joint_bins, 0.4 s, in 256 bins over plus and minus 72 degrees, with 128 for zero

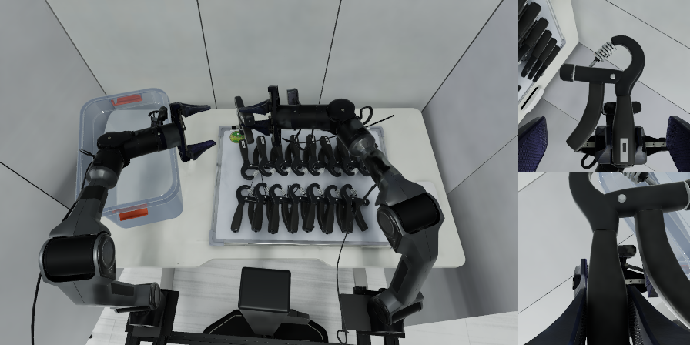R joints 25 110 -98 81 58 30, 391 55 352, 15 97 -20, -54 -9 -84, 27. L joints 8 88 -63 -84 63 -14, 381 154 326, 49 -83 -24, 54 7 84, 85. Camera -89 6 961, 47 2 -88, 3 -100 -1

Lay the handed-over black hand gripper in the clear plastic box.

128 128 128 128 128 128 0 122 130 126 127 123 127 214
